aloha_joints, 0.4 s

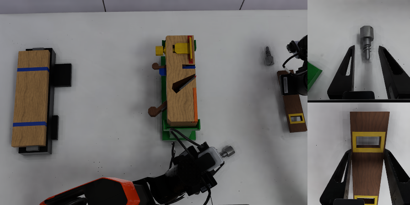R joints 2 114 -85 43 1 -2, 391 -313 38, 24 2 -97, 8 -100 0, 42. L joints -69 116 -43 -48 8 0, 206 -104 37, 43 -75 -51, -87 -50 0, 32. Camera 75 57 913, 30 0 -95, -2 -100 0
[-1.209, 2.017, -0.746, -0.833, 0.142, -0.006, 0.34, 0.028, 1.996, -1.488, 0.751, 0.016, -0.040, 0.44]

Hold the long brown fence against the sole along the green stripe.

[-1.209, 2.017, -0.746, -0.833, 0.142, -0.006, 0.34, 0.030, 1.977, -1.504, 0.763, 0.016, -0.040, 0.00]
